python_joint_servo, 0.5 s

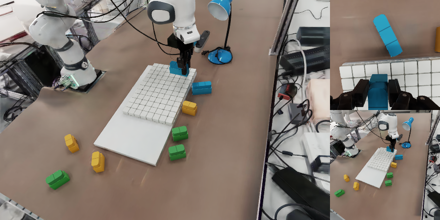R joints 6 21 3 -115 0 135 14, 596 102 118, -1 2 -100, -7 -100 -2, 30. Camera 857 -626 722, -33 57 -75, 92 37 -12
arm.servo_j([0.113, 0.359, 0.049, -2.001, 0.005, 2.359, 0.245])
arm.gripper.move(0.030)

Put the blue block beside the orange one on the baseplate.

arm.servo_j([0.162, 0.284, 0.064, -2.205, -0.042, 2.495, 0.275])
arm.gripper.move(0.000)
